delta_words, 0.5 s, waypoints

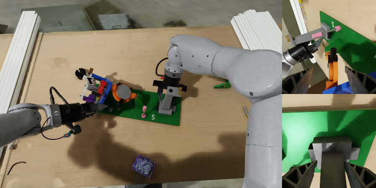R 114 702 324, -8 91 -40, 98 -1 -21, 39. L -148 607 258, 82 43 37, -49 86 9, 49. Camera 757, 0 89 46, 100 0 0

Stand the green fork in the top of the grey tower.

R left 1 up 1 away 1 tipaway 0 open 17 L right 0 open 1
